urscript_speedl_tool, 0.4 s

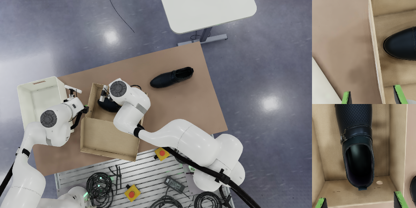R -147 1238 207, 0 100 0, 19 0 98, 88. L -413 1257 193, 5 95 30, 98 0 -17, 61. Camera 1445, 0 99 16, 100 0 0

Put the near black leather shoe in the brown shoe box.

speedl(in_tool([0.000, 0.000, 0.000, 0.00, 0.00, 0.00]), a=5) # right
rq_move(0) # right
speedl(in_tool([-0.001, 0.002, 0.002, 0.00, 0.00, 0.00]), a=5) # left
rq_move(80) # left
